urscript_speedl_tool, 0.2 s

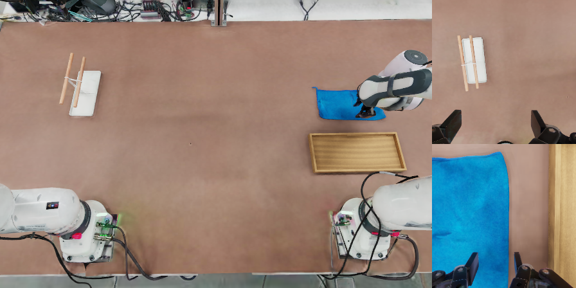R 614 997 506, 0 100 -1, 1 -1 -100, 47. L -463 554 583, -1 100 -2, 100 0 -9, 84. Camera 1049, 0 94 33, 100 0 0

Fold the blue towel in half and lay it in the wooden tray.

speedl(in_tool([-0.001, 0.008, 0.027, 0.00, 0.00, 0.09]), a=5) # right
rq_move(111) # right
speedl(in_tool([0.000, 0.000, 0.000, 0.00, 0.00, 0.00]), a=5) # left
rq_move(0) # left
